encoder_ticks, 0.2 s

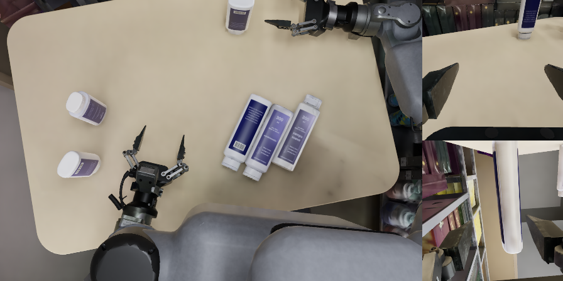R joints -20 60 -18 57 -132 -15 72, 536 18 120, 1 100 -1, -100 1 -2, 61. L joints 148 -71 -37 -139 -10 -25 -4, 221 228 119, 96 -12 -27, -12 -99 0, 88. Camera 146 117 1045, 7 0 -100, 11 -99 0
1821,2730,1848,2696,549,1882,2872,61,3728,1241,1624,472,1934,1761,2004,88

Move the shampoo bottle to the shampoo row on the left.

1822,2744,1840,2708,540,1888,2869,60,3728,1241,1624,472,1934,1761,2004,88
